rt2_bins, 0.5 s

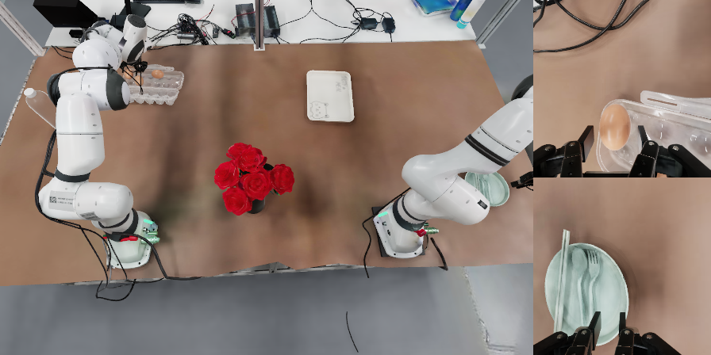R 112 -1027 73, 6 39 -92, -8 -92 -39, 26. L 784 643 49, 12 46 -88, 5 -89 -46, 55. Camera -301 24 1160, 40 -3 -91, -4 -100 1

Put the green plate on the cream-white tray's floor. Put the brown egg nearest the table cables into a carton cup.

0 131 131 107 134 128 123 180 129 134 117 128 129 128 95
